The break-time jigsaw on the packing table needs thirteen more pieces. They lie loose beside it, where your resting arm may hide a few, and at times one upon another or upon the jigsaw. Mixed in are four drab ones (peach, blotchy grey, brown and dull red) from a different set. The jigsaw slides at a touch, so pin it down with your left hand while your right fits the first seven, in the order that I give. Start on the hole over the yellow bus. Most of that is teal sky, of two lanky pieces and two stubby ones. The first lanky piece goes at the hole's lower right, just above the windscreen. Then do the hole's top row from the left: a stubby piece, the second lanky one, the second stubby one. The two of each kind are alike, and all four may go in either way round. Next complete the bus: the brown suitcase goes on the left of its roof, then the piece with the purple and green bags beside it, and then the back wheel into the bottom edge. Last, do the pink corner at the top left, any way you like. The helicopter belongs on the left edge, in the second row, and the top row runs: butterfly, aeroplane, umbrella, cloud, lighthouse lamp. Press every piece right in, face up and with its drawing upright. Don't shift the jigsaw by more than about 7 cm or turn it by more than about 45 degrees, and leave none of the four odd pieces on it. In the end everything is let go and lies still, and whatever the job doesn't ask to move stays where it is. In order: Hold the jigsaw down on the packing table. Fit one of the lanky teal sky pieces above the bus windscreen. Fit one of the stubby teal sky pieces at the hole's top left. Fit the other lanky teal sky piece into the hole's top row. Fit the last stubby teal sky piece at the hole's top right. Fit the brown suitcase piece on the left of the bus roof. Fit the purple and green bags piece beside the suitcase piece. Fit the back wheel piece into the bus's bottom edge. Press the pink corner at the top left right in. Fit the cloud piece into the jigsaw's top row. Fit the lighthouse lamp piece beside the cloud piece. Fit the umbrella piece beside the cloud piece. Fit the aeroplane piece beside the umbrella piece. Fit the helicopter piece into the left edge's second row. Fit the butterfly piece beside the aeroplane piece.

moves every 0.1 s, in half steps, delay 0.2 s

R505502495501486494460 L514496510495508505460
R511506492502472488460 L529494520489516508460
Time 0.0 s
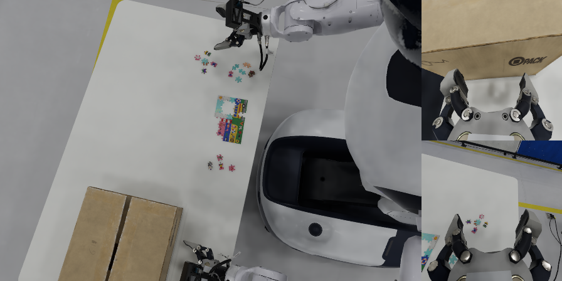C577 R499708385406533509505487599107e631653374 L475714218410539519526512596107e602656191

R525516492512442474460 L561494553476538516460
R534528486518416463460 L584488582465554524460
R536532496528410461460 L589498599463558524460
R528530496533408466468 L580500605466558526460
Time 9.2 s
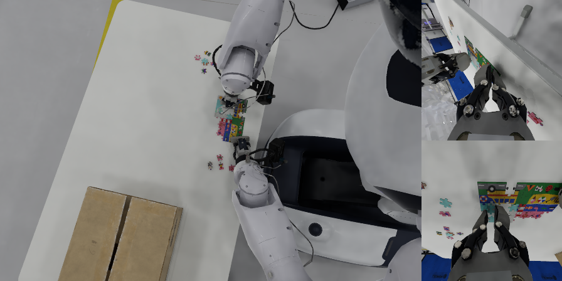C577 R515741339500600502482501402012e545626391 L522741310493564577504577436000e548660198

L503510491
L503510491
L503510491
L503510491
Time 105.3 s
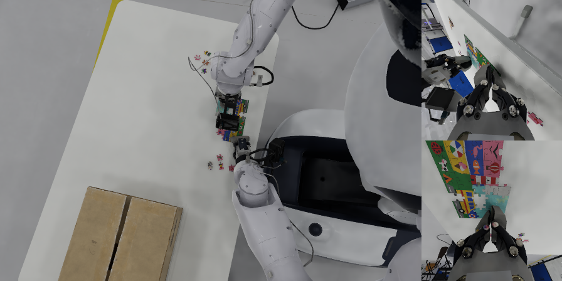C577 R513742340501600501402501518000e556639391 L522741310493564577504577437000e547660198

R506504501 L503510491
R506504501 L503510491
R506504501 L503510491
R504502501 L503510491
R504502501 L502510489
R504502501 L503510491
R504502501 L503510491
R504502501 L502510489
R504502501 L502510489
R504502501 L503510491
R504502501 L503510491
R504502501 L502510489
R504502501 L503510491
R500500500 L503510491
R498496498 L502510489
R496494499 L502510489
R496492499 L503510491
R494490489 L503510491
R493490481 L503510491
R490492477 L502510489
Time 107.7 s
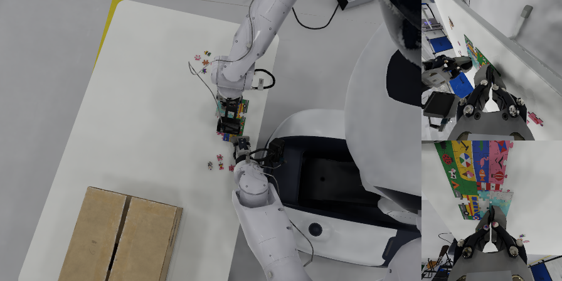C577 R514742337502600501402502517000e555640390 L522741310493564577504577437000e547660198

R493500495 L502510489
R495500497 L503510491
R500502498 L503510491
L502510489
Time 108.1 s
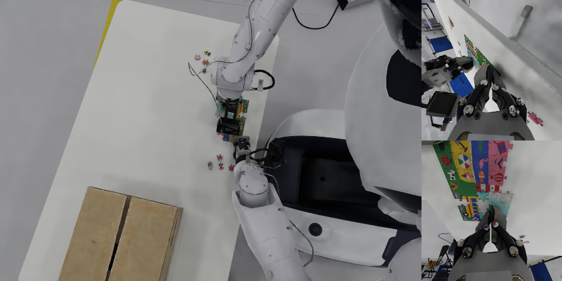C577 R514742337502600501402502518000e555640390 L522741310493564577504577437000e547660198

R497502496 L502510489
R497502496 L503510491
L503510491
L502510489
L502510489
L503510491
L503510491
L502510489
L502510489
L503510491
L503510491
L503510491
R498500498 L503510491
R496496499 L502510489
R496494499 L502510489
R496490499 L503510491
R507490503 L503510491
R513492508 L502510489
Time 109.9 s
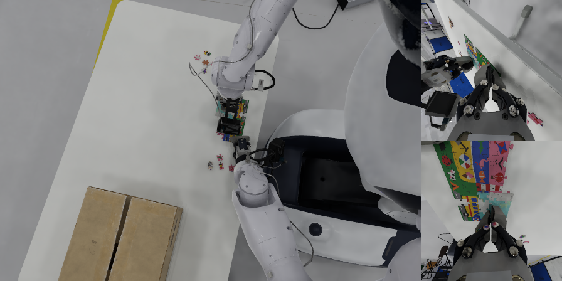C577 R515742337502600501402502517000e555640390 L522741310493564577504577437000e547660198

R514494510 L503510491
R511494508 L503510491
R507494507 L502510489
R503496504 L502510489
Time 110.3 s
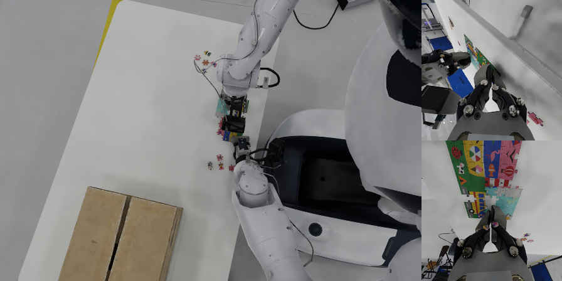C577 R519741338502600501402502517000e557639393 L522741310493564577504577437000e547660198

R496498501 L503510491
R494500499 L503510491
R492502499 L502510489
R491502497 L502510489
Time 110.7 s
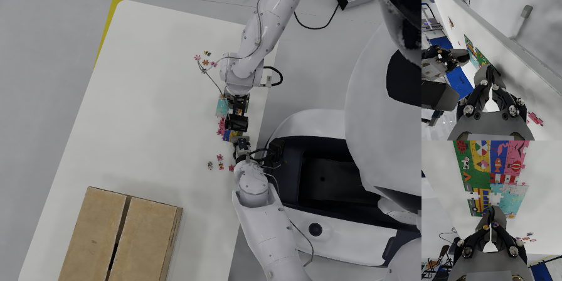C577 R520742339502600501402502517000e558639393 L522741310493564577504577437000e547660198

R494502499 L503510491
R498504500 L503510491
L502510489
L502510489
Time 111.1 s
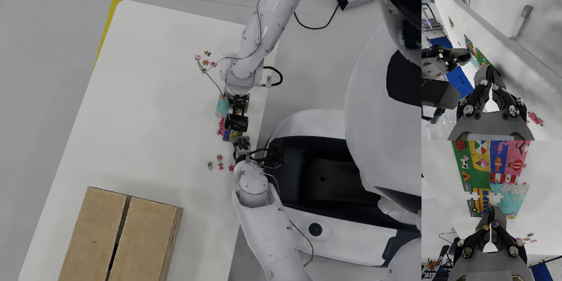C577 R520742339502600501402502517000e558639393 L522741310493564577504577437000e547660198

L503510491
L503510491
L502510489
L502510489
L503510491
L503510491
L502510489
L502510489
L503510491
L503510491
L502510489
R496500499 L502510489
R496496499 L503510491
R494490499498498500500 L503510491
R491484497 L502510489
R497474509500516502519 L502510489
R499466518501532504519 L503510491
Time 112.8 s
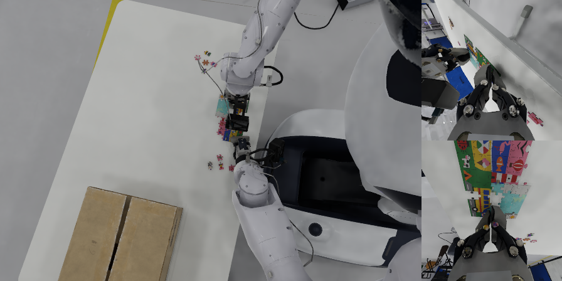C577 R521741339503600501401503516000e559638395 L522741310493564577504577437000e547660198

R518468548498560502515 L503510491
R538472573498584502500 L502510489
R549486591502592500500 L502510489
R550496587500590500500 L503510491
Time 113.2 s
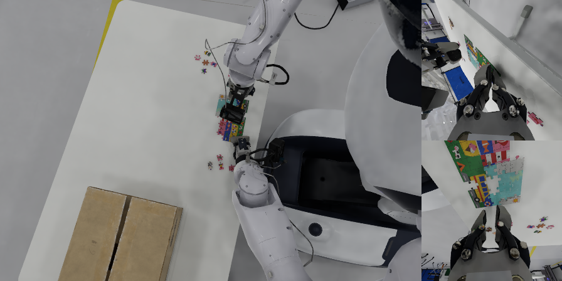C577 R525736348502600500417502556018e567635401 L522741310493564577504577437000e547660198

R540502575500576502500 L503510491
R532506564500562500500e562488522 L500510490
R518506540500542502500e542496511 L500510490
R510506525500528502500 L503510491
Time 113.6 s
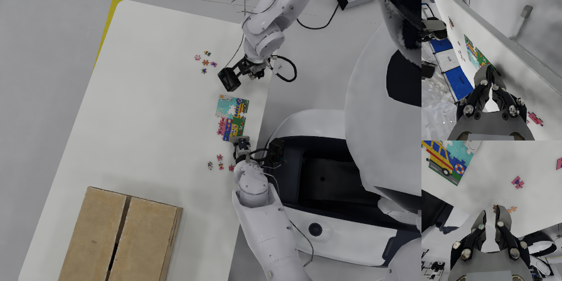C577 R535737364502600499464502593018e581631409 L522741310493564577504577437000e547660198

R501502508500512502500 L503510491
R491496506 L502510489
R488494502 L502510489
R488494500 L503510491
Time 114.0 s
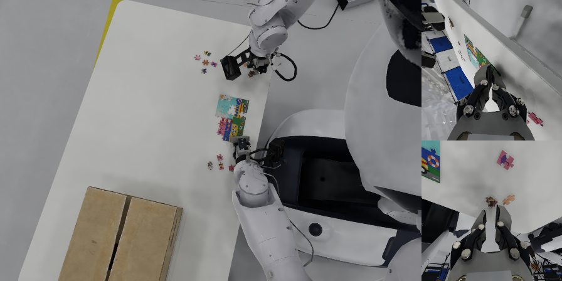C577 R537738366502600499472502596018e584631410 L522741310493564577504577437000e547660198

R488494500 L503510491
R488494500 L500510490
R490496500 L502510489
R494498501 L503510491
L501510492
L502510489
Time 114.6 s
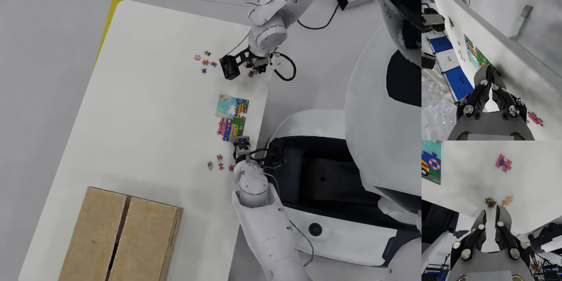C577 R536738366501600499473501596018e584631410 L522741310493564577504577437000e547660198

L502510489
L503510491
L503510491
R500506500 L500510490
R500512500 L502510489
R502516498 L503510491
R506514497 L503510491
R506514497 L502510489
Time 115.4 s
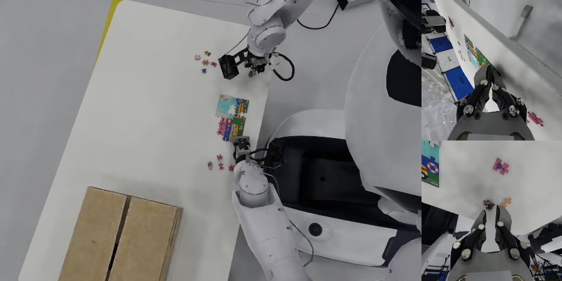C577 R535739367501600499473501596018e584631409 L522741310493564577504577437000e547660198

R506516497 L502510489
R508514497 L501510492
R508510499 L503510491
R508506499 L502510489
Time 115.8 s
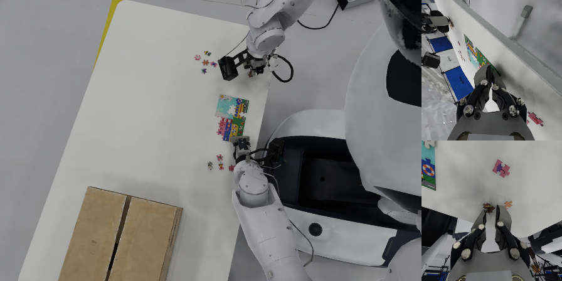C577 R535741367501600499473501596018e584632409 L522741310493564577504577437000e547660198

R506504497 L502510489
R506504497 L503510491
R506504497 L501510492
R506504497 L502510489
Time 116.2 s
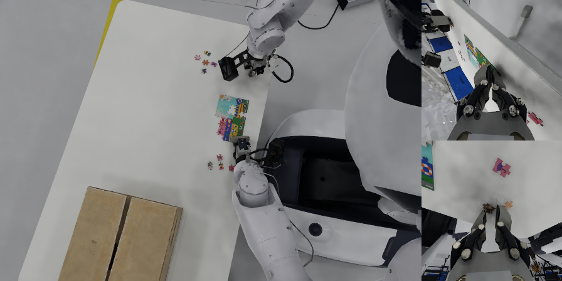C577 R536741367501600499473501596018e584633409 L522741310493564577504577437000e547660198

R506502497 L502510489
L503510491
L501510492
L502510489
L502510489
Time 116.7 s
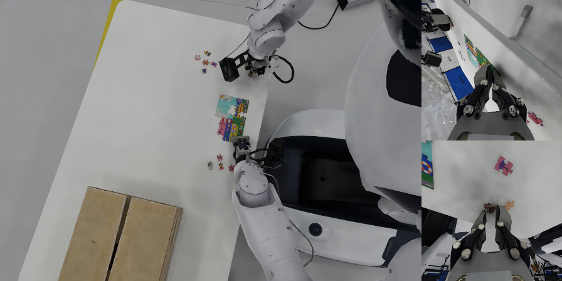C577 R536742366501600499473501596018e584633408 L522741310493564577504577437000e547660198

L503510491
L503510491
L502510489
R500500502500500500490 L502510489
R500500502500500500490 L503510491
R500500500500500500494 L503510491
L502510489
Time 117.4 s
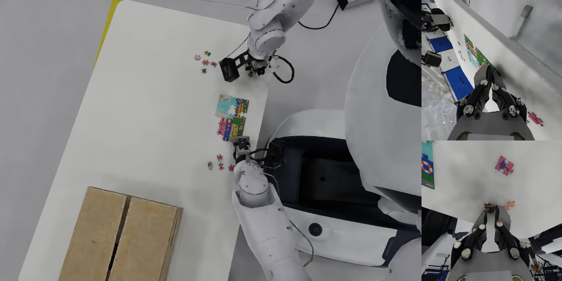C577 R536742366501600499473501596012e584633409 L522741310493564577504577437000e547660198

L502510489
L503510491
R498500500500500500506 L503510491
R498498500 L502510489
R498490500 L502510489
R498484500 L503510491
R496478503 L503510491
R494476503 L502510489
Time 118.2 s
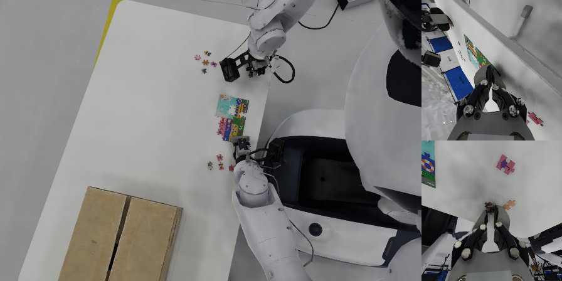C577 R537740366502600499472502596012e584632409 L522741310493564577504577437000e547660198

R494484503 L502510489
R494492501 L503510491
R496496501 L503510491
R496498501 L502510489
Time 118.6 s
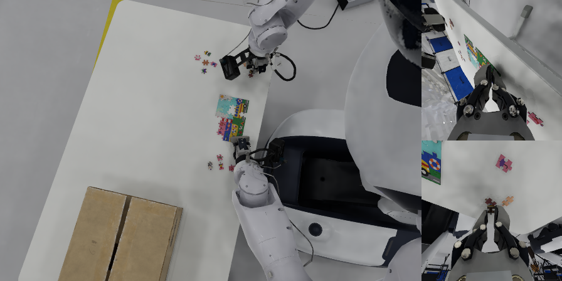C577 R536738366501600499472501596012e584631410 L522741310493564577504577437000e547660198

R496498503 L502510489
R496498503 L503510491
L503510491
L502510489
L502510489
L503510491
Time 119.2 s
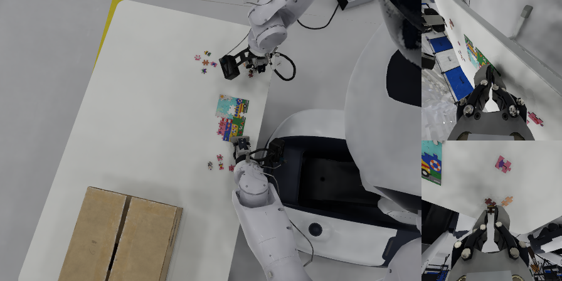C577 R536737366501600499471501596012e583631410 L522741310493564577504577437000e547660198

L503510491
L502510489
L502510489
R497498494500486500500 L503510491
R494494487500474500500 L503510491
R483494468498442500500 L502510489
R474494453498414498500 L502510489
R469494448500408500500 L503510491
R467496448500406502500 L503510491
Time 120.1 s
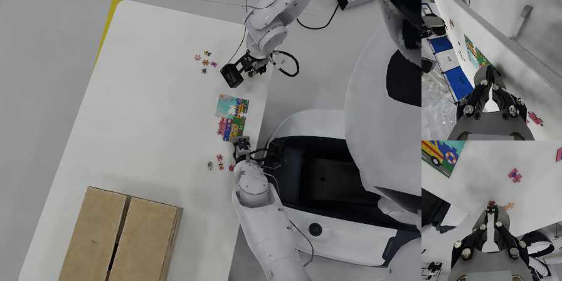C577 R533736361503600500430502571012e578632408 L522741310493564577504577437000e547660198

R469500448498406500500 L502510489
R470502450500408500500e461520474 L502510489
R467502448500408502500e463520471 L503510491
R471502444496408501500 L503510491
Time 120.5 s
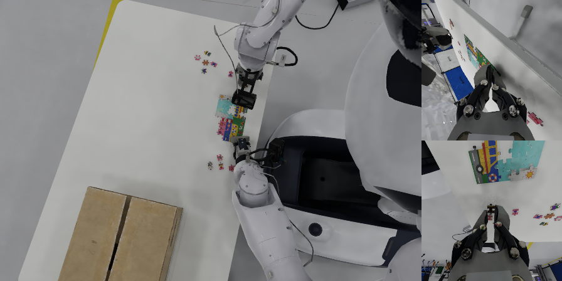C577 R527736352502600502400502508012e569634403 L522741310493564577504577437000e547660198

R473504448498408500500 L502510489
R472506450500408500500 L502510489
R471508448500408500500 L503510491
R470508450500408500500e396444456 L503510491
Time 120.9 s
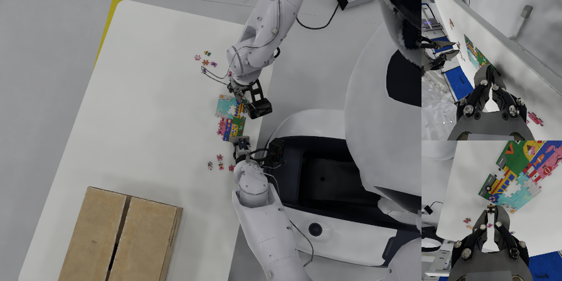C577 R522737343501600502414502449012e560634398 L522741310493564577504577437000e547660198

R467506461502410502500e394434446 L502510489
R464508467503414504500 L502510489
R476508479502438502500 L503510491
R486506490504462501500 L503510491
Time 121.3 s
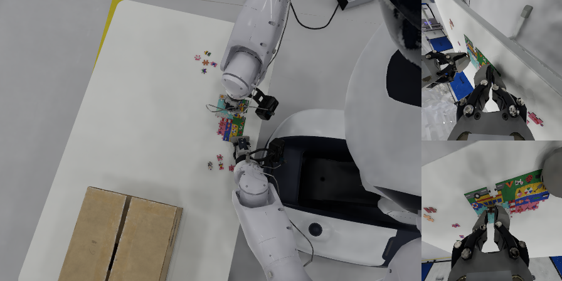C577 R517740333500600500463500407012e544626389 L522741310493564577504577437000e547660198

R495508497502482500500e469476469 L502510489
R501508496e478482475 L502510489
R496504503 L503510491
L503510491
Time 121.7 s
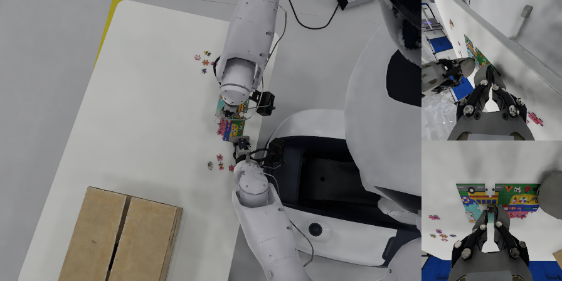C577 R515741332500600501478501402012e536620382 L522741310493564577504577437000e547660198

L502510489
L502510489
L503510491
L503510491
L502510489
L502510489
L503510491
L503510491
L502510489
L502510489
L503510491
L503510491
R502502500 L502510489
L502510489
Re495494495 L502510489
Re495494495 L503510491
R496498501 L503510491
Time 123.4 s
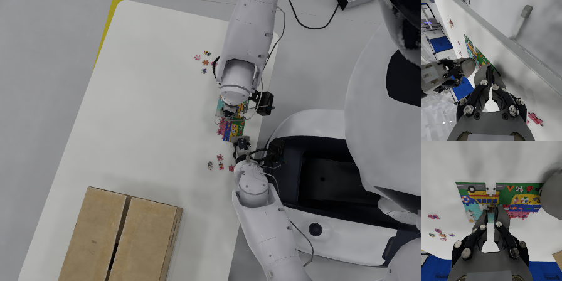C577 R515742331501600501479501402012e535620381 L522741310493564577504577437000e547660198

L502510489
L502510489
L503510491
L503510491
L502510489
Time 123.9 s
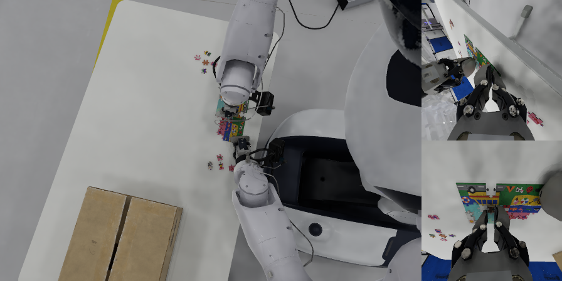C577 R515741332500600502479502402012e534619380 L522741310493564577504577437000e547660198

L502510489
L503510491
L503510491
L502510489
R500500500500500500514 L502510489
L502510489
L503510491
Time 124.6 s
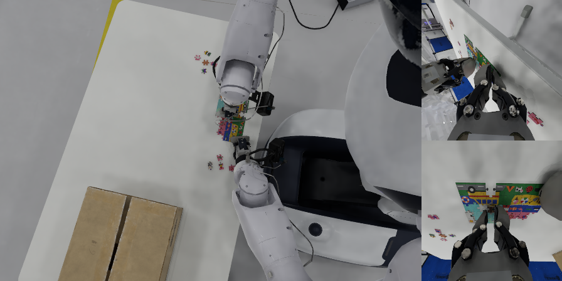C577 R515741332500600502479502402019e534619380 L522741310493564577504577437000e547660198

R500500500500500500492 L503510491
R500500500500500500490 L502510489
R500500500500500500493 L502510489
L503510491
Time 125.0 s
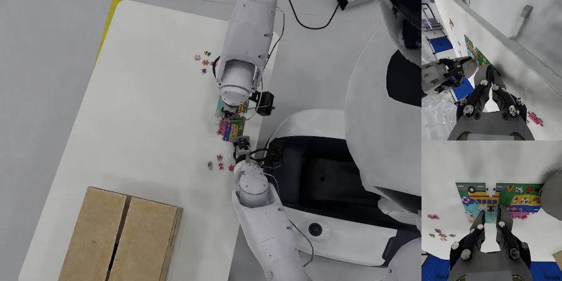C577 R515741332500600502479502402017e534619380 L522741310493564577504577437000e547660198

L503510491
L502510489
L502510489
L503510491
L502510489
R500498500 L502510489
R500494500 L503510491
R506496499500500500484 L502510489
R512498500500500500484e493488493 L502510489
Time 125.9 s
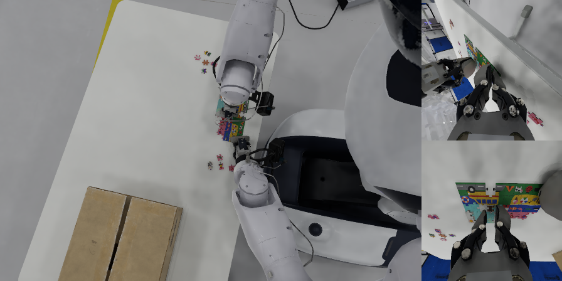C577 R515741331500600502479501402012e534618380 L522741310493564577504577437000e547660198

R510500500500502500493e488486490 L502510489
R500502502 L503510491
R498504500 L503510491
R500506500 L502510489
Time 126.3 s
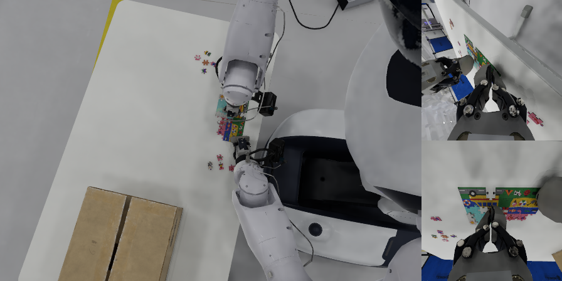C577 R516741331500600501478501402000e533617379 L522741310493564577504577437000e547660198

R502506500e492494485 L502510489
R507508503e490492485 L503510491
R503506508 L503510491
R503504506 L502510489
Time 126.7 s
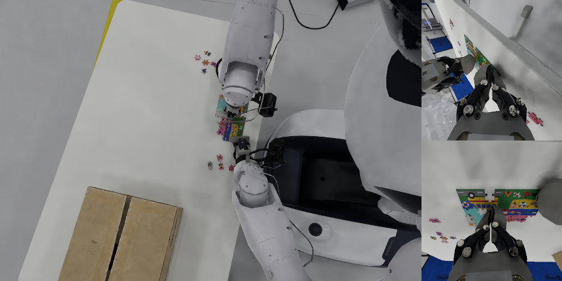C577 R517742331500600501478501402000e532617378 L522741310493564577504577437000e547660198

R503504506 L502510489
R503504506 L503510491
R503504506 L502510489
R503504506 L502510489
R503504506 L503510491
R503504506 L503510491
R503504506 L502510489
R503504506 L502510489
R503504506 L503510491
R503504506 L502510489
R503504506 L502510489
R503504506 L503510491
R500500502 L503510491
R498496498 L502510489
R495490497 L502510489
R495486497 L503510491
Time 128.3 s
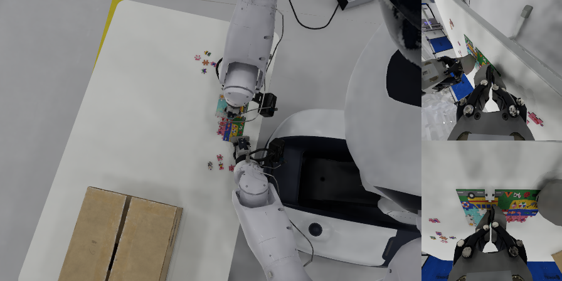C577 R517742331500600502478501402000e531616377 L522741310493564577504577437000e547660198

R491478509500514500524e497478505 L502510489
R486474525500528498524e503474518 L502510489
R463476561500550498518 L503510491
R448478583497570496500 L502510489
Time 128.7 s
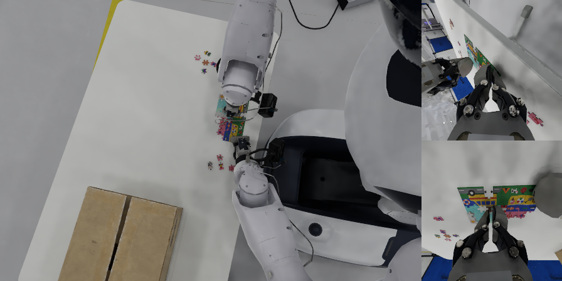C577 R515738334502600501464502407021e533613381 L522741310493564577504577437000e547660198

R440486597498578498500 L502510489
R442494596498580498500 L502510489
R449504597497580496500 L503510491
R447508598495578497500e522512523 L503510491
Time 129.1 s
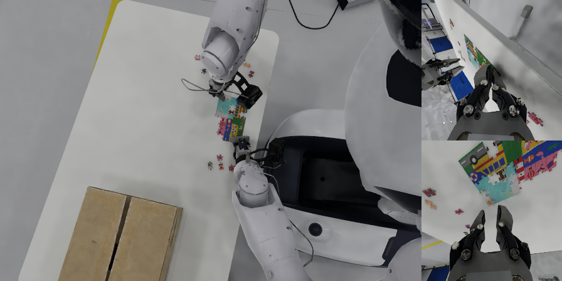C577 R504735352504600497420501440023e538613390 L522741310493564577504577437000e547660198

R455512584496566499500e514510512 L502510489
R461512573500554500500 L502510489
R477512548500536498500 L503510491
R487510530498522498500 L502510489
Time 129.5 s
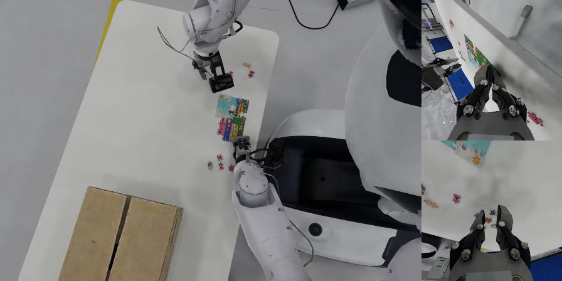C577 R495737367503600494402502481023e542615393 L522741310493564577504577437000e547660198

R498506511498510500500 L502510489
L503510491
L503510491
L502510489
